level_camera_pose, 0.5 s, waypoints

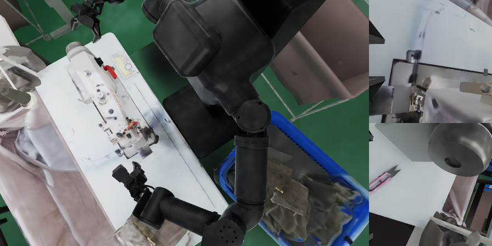R -513 941 603, -50 57 -65, -85 -19 49, 106. L -246 946 -38, -44 77 47, 74 1 68, 45. Camera 1050, 0 98 18, 100 0 0
R372735401450557435415481549106 L438737241456577547574501568045

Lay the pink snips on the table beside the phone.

R364747398491578438401498512107 L438737241456577547574500568045
